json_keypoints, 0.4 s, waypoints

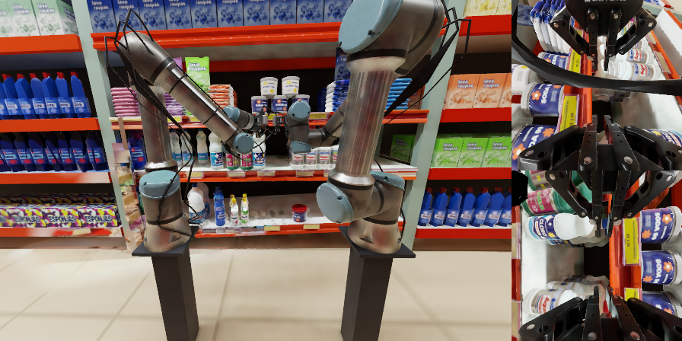R 456 -117 254, 98 2 -21, 21 -3 98, 16. L 476 -3 256, 85 -50 -19, -20 3 -98, 15. Camera -559 14 277, 97 4 -25, 4 -100 -2
{"right": {"points": [338.4, -119.1, 279.4, 452.0, -116.6, 236.8, 459.5, -117.5, 271.8]}, "left": {"points": [374.4, 56.5, 278.4, 472.4, -2.9, 238.5, 479.3, -4.0, 272.7]}}

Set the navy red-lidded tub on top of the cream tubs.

{"right": {"points": [327.4, -149.1, 111.0, 441.4, -145.9, 69.7, 448.5, -147.4, 104.1]}, "left": {"points": [371.1, 23.4, 112.2, 468.4, -36.5, 71.5, 475.5, -38.0, 106.2]}}
